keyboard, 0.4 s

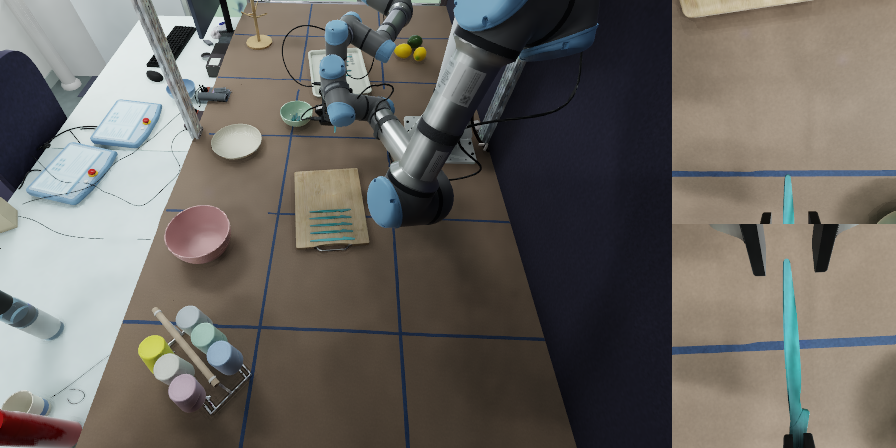R -1 900 1188, -1 100 0, -100 -1 8, 10. L -5 866 1065, 2 93 37, -100 0 5, 28. Camera 994, 0 82 57, 100 0 0

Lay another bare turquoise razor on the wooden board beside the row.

R> w1 x10 L> s1 x1
